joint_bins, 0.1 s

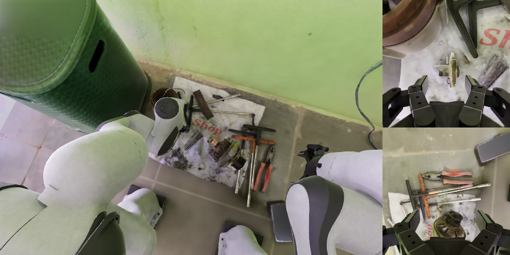R joints -1 -41 1 -153 0 113 45, 335 -228 335, 3 0 -100, -100 0 -3, 85. L joints -7 -1 4 -163 4 162 -60, 367 209 82, 1 2 -100, 14 -99 -2, 57. Camera 231 80 921, 20 7 -98, 34 -94 0

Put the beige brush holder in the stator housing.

128 128 128 128 128 128 128 255 128 130 128 128 127 130 128 170
